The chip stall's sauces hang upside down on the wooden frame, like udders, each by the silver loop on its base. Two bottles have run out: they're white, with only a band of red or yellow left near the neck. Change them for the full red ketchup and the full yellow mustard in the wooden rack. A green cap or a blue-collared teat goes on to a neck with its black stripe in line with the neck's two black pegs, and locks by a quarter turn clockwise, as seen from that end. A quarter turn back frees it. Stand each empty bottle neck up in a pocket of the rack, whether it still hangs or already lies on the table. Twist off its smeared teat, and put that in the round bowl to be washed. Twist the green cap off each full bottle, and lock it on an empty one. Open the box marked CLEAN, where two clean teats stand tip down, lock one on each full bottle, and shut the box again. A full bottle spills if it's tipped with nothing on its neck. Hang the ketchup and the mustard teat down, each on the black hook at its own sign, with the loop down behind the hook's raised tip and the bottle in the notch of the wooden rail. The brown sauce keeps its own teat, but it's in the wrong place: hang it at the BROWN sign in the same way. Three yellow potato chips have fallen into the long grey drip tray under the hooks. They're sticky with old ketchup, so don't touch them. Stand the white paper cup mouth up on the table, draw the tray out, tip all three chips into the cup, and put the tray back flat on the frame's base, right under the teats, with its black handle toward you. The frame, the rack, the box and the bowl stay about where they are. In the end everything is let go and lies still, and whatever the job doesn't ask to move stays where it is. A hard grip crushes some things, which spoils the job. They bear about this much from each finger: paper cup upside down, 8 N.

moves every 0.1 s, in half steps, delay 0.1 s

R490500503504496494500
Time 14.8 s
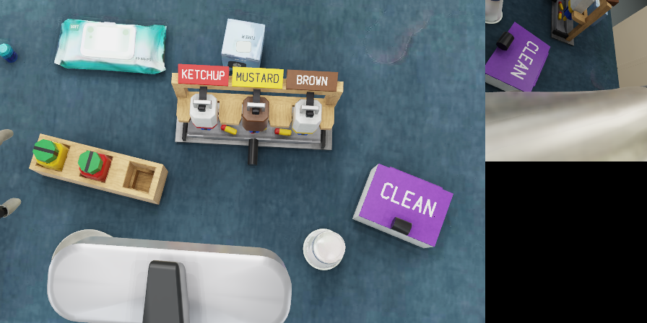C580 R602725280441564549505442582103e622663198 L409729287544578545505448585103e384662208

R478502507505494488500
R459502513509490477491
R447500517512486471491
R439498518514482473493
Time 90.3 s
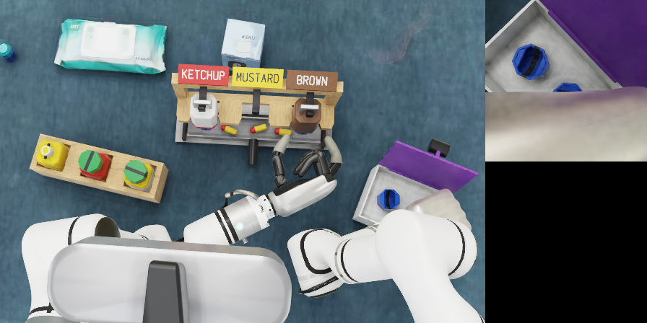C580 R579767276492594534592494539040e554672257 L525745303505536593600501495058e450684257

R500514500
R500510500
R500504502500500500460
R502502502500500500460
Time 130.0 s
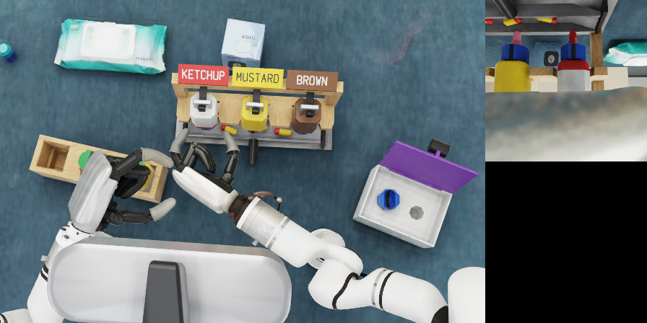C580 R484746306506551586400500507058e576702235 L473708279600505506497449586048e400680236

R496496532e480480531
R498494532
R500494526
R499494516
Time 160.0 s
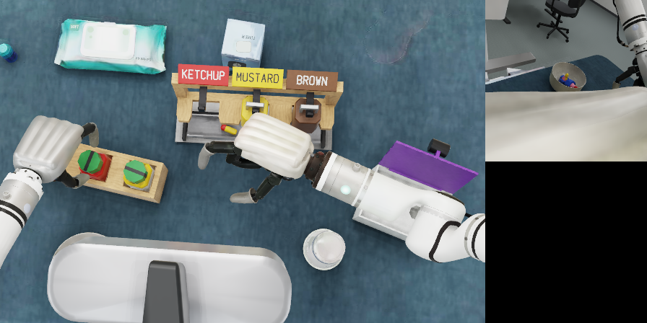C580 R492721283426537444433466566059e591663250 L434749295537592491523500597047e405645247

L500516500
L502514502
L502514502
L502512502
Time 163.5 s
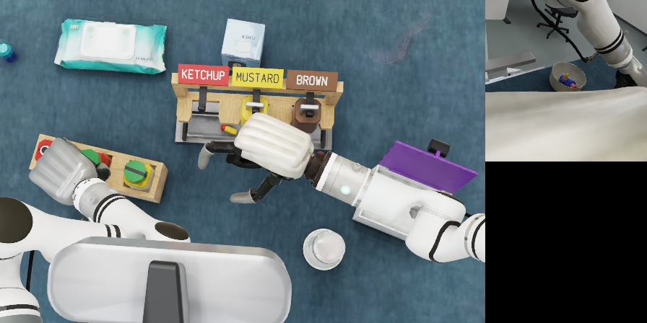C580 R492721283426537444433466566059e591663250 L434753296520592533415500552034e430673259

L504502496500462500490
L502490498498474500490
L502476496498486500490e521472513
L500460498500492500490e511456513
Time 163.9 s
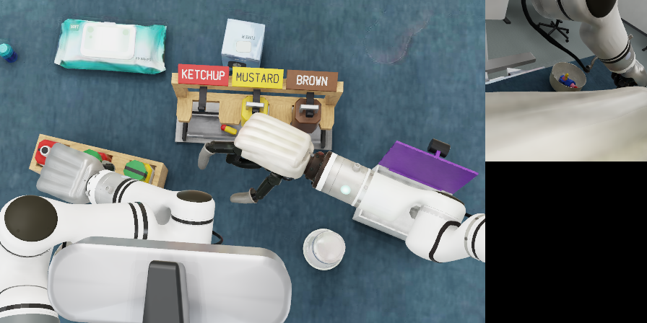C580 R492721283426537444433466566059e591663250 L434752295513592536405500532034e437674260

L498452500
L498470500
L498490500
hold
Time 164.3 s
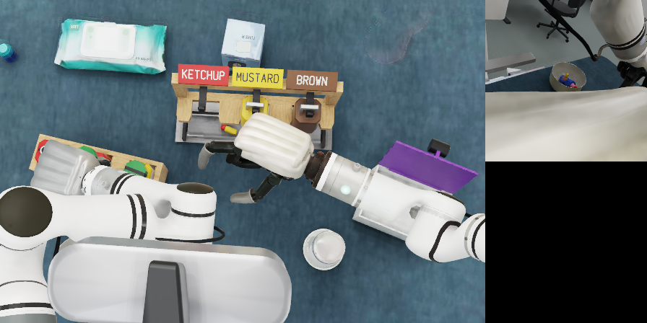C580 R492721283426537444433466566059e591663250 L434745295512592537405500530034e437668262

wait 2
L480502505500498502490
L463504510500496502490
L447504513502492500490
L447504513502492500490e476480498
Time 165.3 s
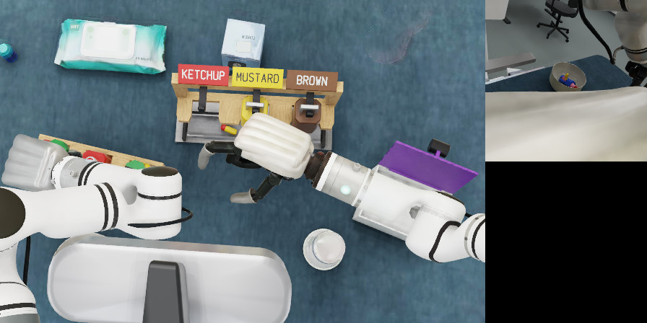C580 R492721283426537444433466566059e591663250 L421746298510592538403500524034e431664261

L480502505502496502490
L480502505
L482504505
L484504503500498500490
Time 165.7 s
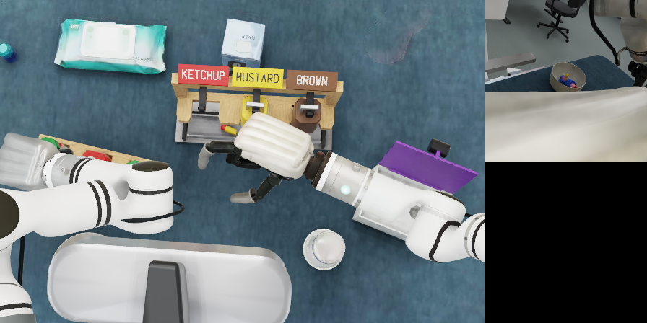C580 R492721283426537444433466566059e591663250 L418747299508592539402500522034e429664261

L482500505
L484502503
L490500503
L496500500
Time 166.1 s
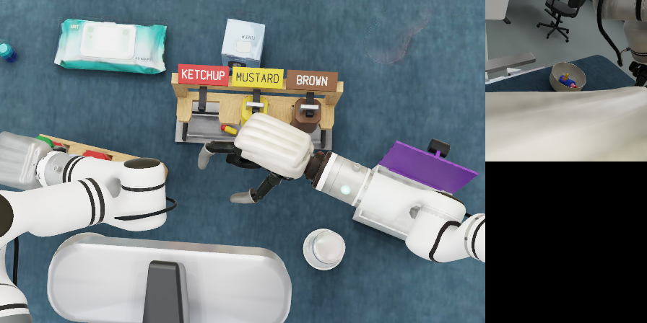C580 R492721283426537444433466566060e591663250 L415747300508592539402500521034e427664261

hold
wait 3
L498506502
L500510500
L502516498
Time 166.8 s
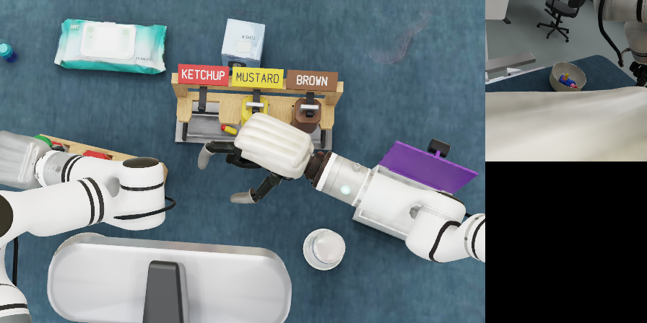C580 R492721283426537444433466566060e591663250 L415747300508592539402499521034e427664260

L502518498
L500518498
L500518498
L500518498
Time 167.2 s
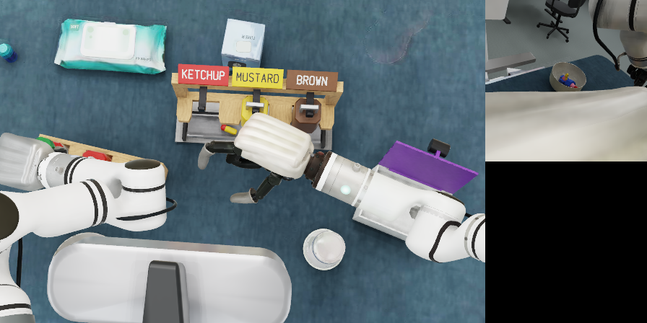C580 R492721283426537444433466566060e591663250 L415750300508592539402499521034e428666260

L502518500
L502518500
L502512498
L500506498
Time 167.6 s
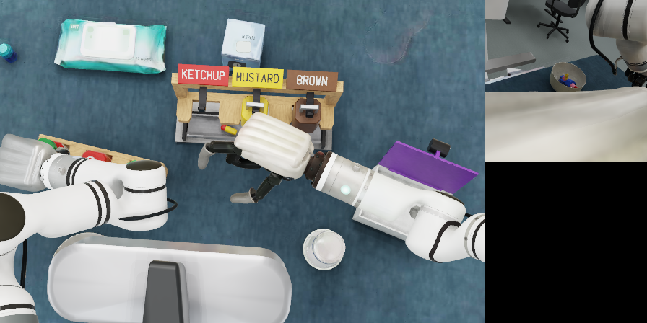C580 R492721283426537444433466566060e591663250 L415753300508592539402499521034e429668260

hold
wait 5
L502502498500508500490
L502502498500516500490
L500500498498526500490
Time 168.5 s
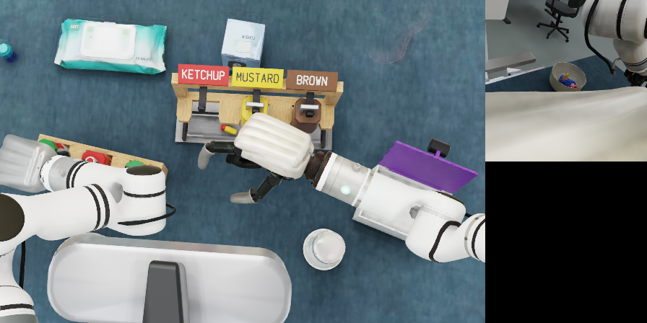C580 R492721283426537444433466566060e591663250 L415754300509592539403499525034e428668260

L498500500498534498490
L498500500500538498490
L498500500500538500490
L498500498500538500490
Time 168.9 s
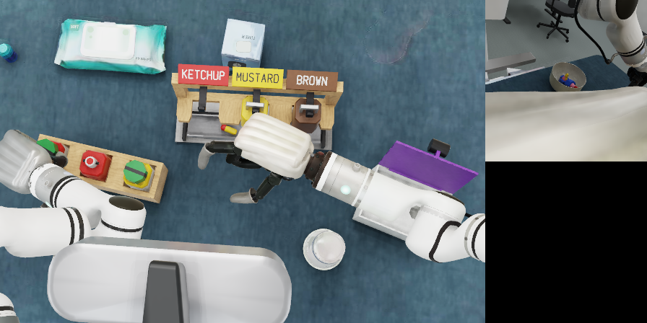C580 R492721283426537444433466566060e591663250 L415754300519592535412500548034e421665258

L498500498500538500490
L498500498500538500490
L498500498500538498490
L498500498500540500490
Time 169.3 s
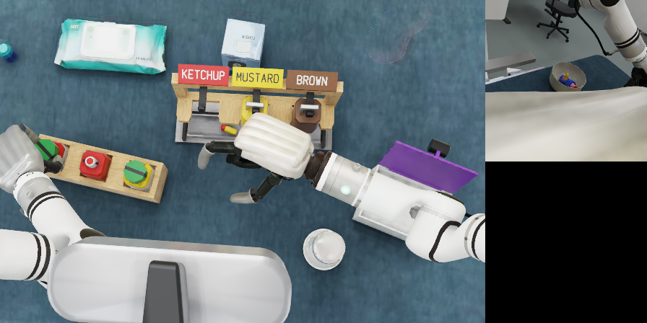C580 R492721283426537444433466566060e591663250 L415754300528592528430499571034e413661254

L498500498500540500490
L498500498500538500490
L498500498498538500490
L498500498498538500490
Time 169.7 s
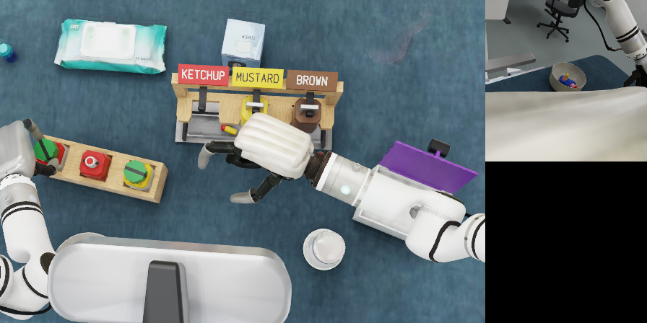C580 R492721283426537444433466566060e591663250 L415754300535592519453499588034e406656249

L498500498500538500490e464480466
L498500498500540500490e466484466
L498500496500540500490
L498500496498540502490
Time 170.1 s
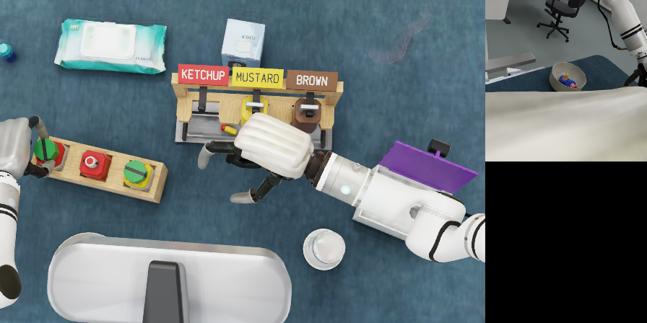C580 R492721283426537444433466566060e591663250 L415754300539592509479499598034e400652243

L498500498498538502490
L498500498500540502490
L496500496500540502490
L496500496500540502490
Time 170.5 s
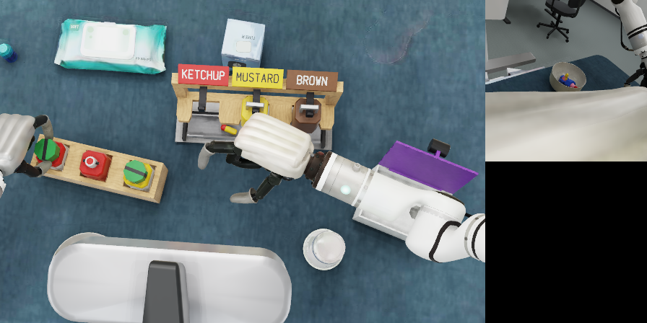C580 R492721283426537444433466566060e591663250 L415754300541591498507499600034e397650240

L496500498500540504490
L500502498500534504490
L504502498500528502490
L504500500500514500525
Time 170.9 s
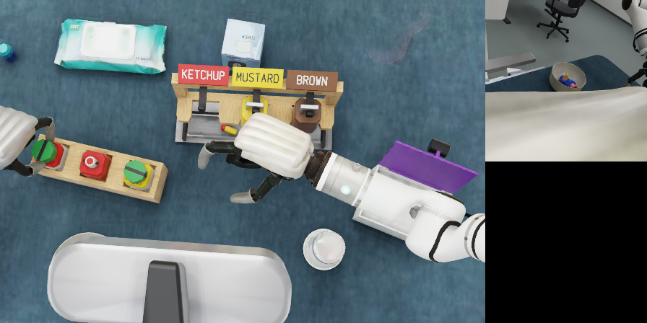C580 R492721283426537444433466566060e591663250 L413754300538592488532500595034e397652239

L504500500500504500525
L502500500500502500519
L502500500500502500505
L504498502
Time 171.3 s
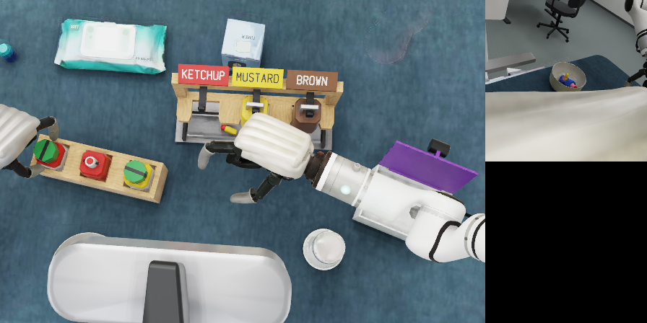C580 R492721283426537444433466566060e591663250 L414754299537592486536500593047e397653240

L504498502
hold
L498484502
L498470502
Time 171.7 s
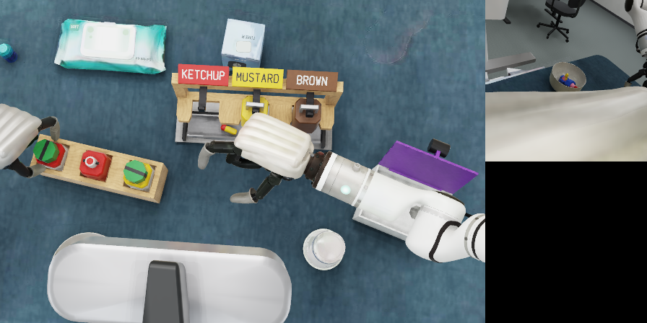C580 R492721283426537444433466566060e591663250 L414753299537592486536500593047e397652240

L496462502
L498462500
L498476500
L498492500
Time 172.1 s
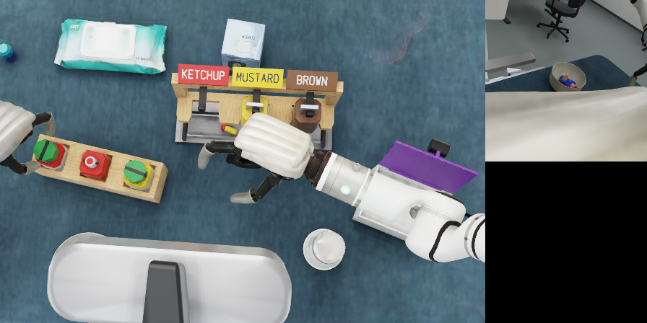C580 R492721283426537444433466566060e591663250 L414747300537592486536500593047e397647240

hold
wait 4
R504508500498506496500
R508514501496512492500
R514522505489522487500
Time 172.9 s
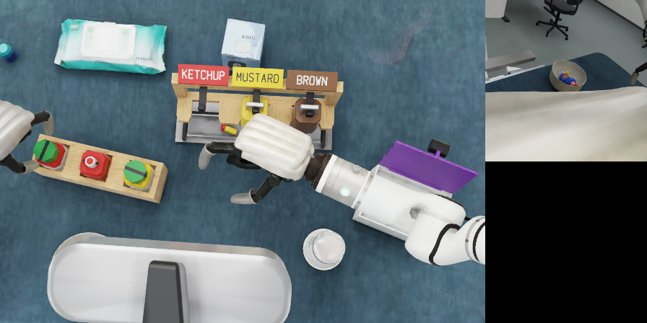C580 R493722283425539446435468568060e592663249 L414746300537592486536500593047e397646240

R518528507487528483500
R522532503485530483496
R522532503483532485500
R524532502481532487500
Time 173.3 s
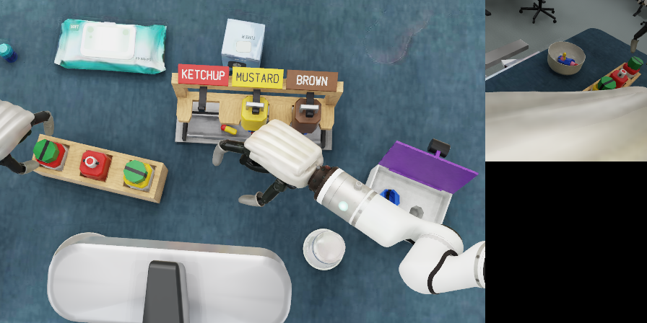C580 R497729284421546459446480582060e597663246 L414746300537592486536500593047e397646240

R526532504481532487500
R530536504483532487500
R532540502483532487500
R534542502481532487500
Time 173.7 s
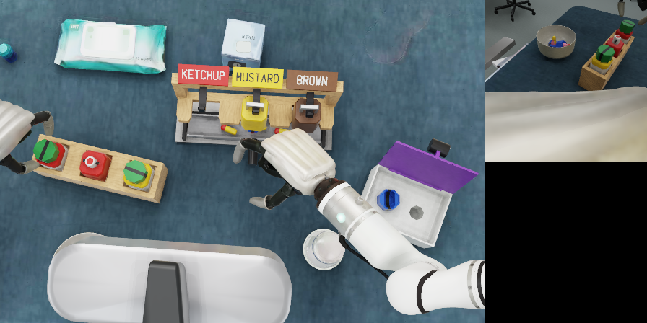C580 R503736285419551472465495594060e595662247 L414746300537592486536500593047e397646240

R534542502481532487500
R536542502483532489495
R536542500485532489495
R540540501485532487500
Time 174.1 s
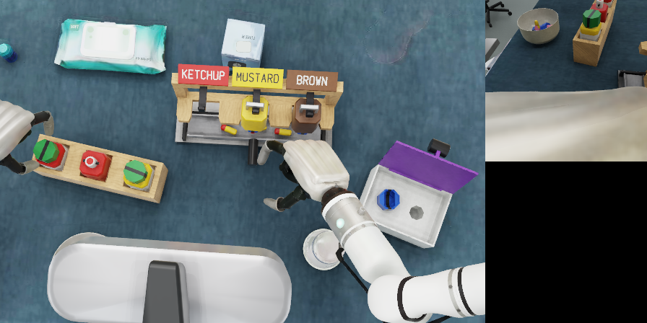C580 R511745286418556485488510599057e590664250 L414746300537592486536500593047e397646240

R540534501485532487500
R544530499489534487500
R546528497489534487500
R550524495491534487500
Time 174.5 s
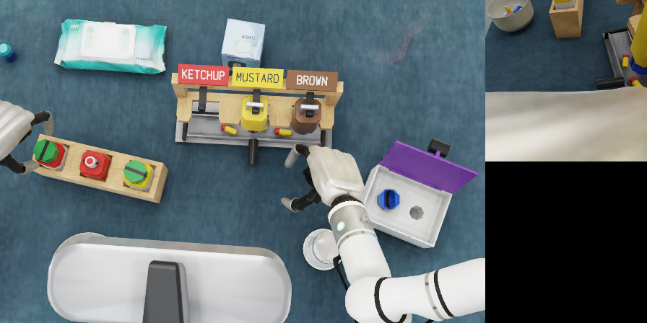C580 R521753287422563499514519597056e585668252 L414746300537592486536500593047e397646240

R554518499493534486500
R556518494493534486494e474516506
R558514494495534484494
R560510494497532482500
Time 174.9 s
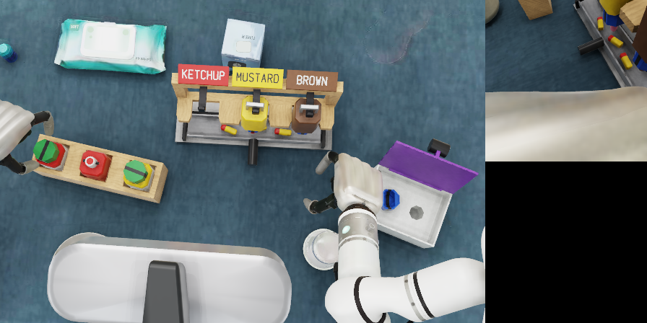C580 R533757286431571514540521589051e580672253 L414746300537592486536500593047e397646240

R562508494499534484500
R564506492499534484500
R563504490499534484500
R564504492499534484500
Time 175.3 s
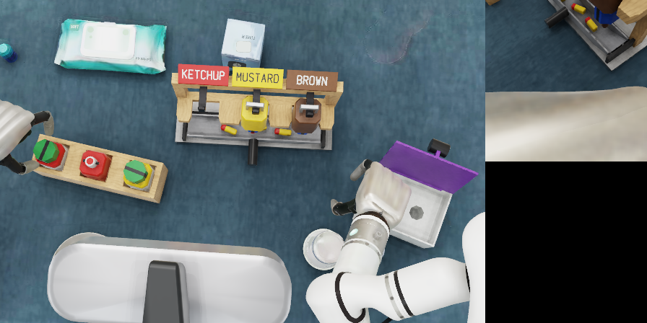C580 R546758284446579528563516576050e576677253 L414746300537592486536500593047e397646240

R563504490499534484500
R565504490499534482500
R561506490499530484500
R538504494499520490500
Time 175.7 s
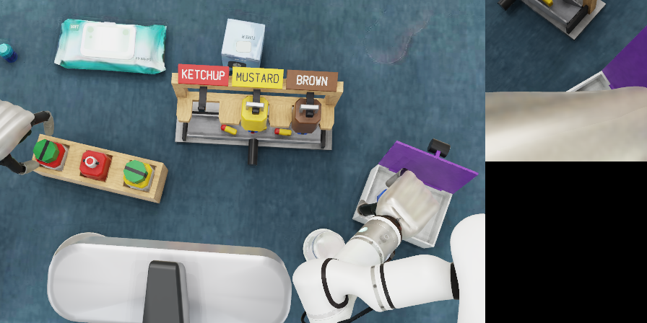C580 R560759283464585539580507559050e573680252 L414746300537592486536500593047e397646240

R522518495500512494500e482498505
R514530497500508496500e480500505
R512530497498504496500
R508524497500504498500
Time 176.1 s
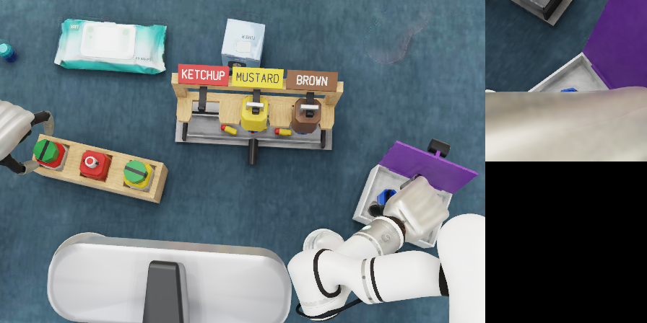C580 R565763282472586542586503551049e570682252 L414746300537592486536500593047e397646240

R504522498
R500518498
R500516498e486496505
R500516498e484494505
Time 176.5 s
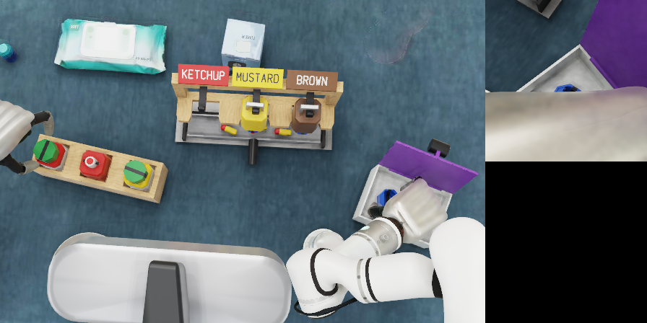C580 R566767282473586543587503550049e569684251 L414746300537592486536500593047e397646240

R500516500
R500516500
R498510498500500500460
R500504498500500500460
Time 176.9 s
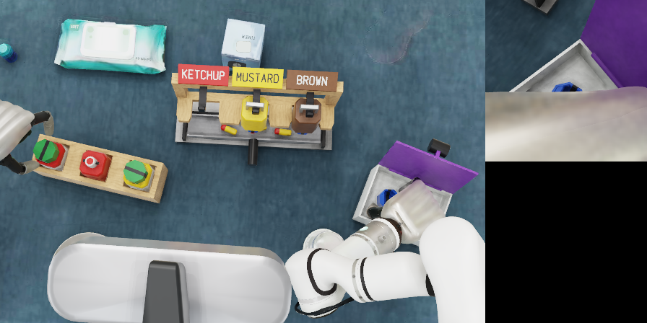C580 R566769282473586542587503550043e567684252 L414746300537592486536500593047e397646240

R500502500500500500469
R500502500500500500469
R500502498500500500469
R500500498
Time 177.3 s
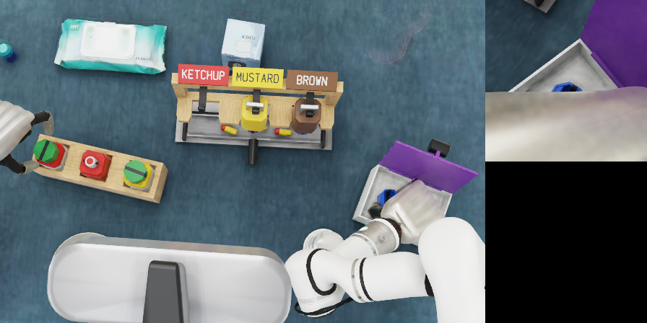C580 R566770282473586543587502550036e567683252 L414746300537592486536500593047e397646239

R500500498
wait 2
R500482500 L510496495502498496500
R500462500 L519492489501498490500
R500438504 L525488486501500486500
R500426506 L527486486501500488500
R500434506 L525488488501500488500
